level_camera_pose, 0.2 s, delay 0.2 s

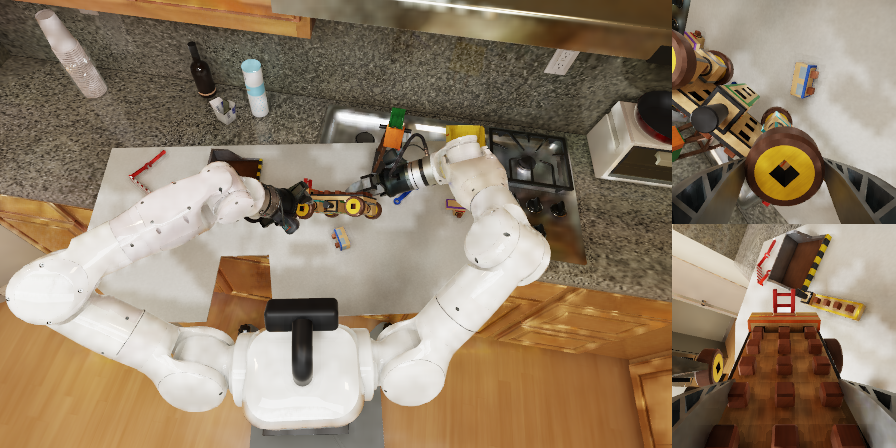R 74 858 566, -86 50 2, 47 79 40, 78. L -67 838 508, 43 82 37, -71 56 -42, 51. Camera 1085, 2 88 48, 100 -2 0
R519714391414550502547579540078 L483709377543582537429556458051

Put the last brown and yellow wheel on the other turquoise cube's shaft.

R519714391414550502547579540036 L485710379547579539432560458010
